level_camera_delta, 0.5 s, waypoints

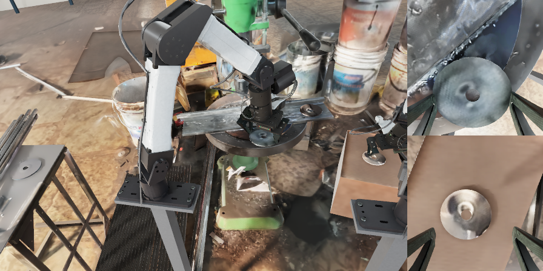R 615 788 805, -2 95 33, 100 1 3, 98. L 124 535 664, 11 98 17, 81 1 -58, 89. Camera 1065, -7 61 79, 99 11 0

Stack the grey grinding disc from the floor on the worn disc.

R500500499500500500501 L496469494498499501486
